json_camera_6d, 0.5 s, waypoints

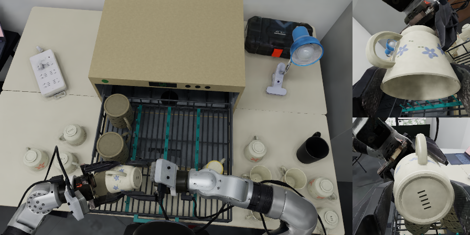R -106 136 651, -99 -3 11, 8 -90 42, 59. L -127 138 657, 98 -21 6, 18 93 31, 67. Camera 958, 0 -40 -92
{"right": {"position": [-0.106, 0.136, 0.651], "rotation": [-0.089, -0.424, -0.901, 0.077, -0.905, 0.419], "gripper": 0.059}, "left": {"position": [-0.127, 0.138, 0.657], "rotation": [0.124, 0.296, -0.947, 0.181, 0.932, 0.315], "gripper": 0.067}}

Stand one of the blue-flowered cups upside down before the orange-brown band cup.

{"right": {"position": [-0.106, 0.136, 0.652], "rotation": [-0.094, -0.422, -0.902, 0.077, -0.906, 0.416], "gripper": 0.039}, "left": {"position": [-0.128, 0.139, 0.658], "rotation": [0.123, 0.297, -0.947, 0.182, 0.931, 0.315], "gripper": 0.082}}
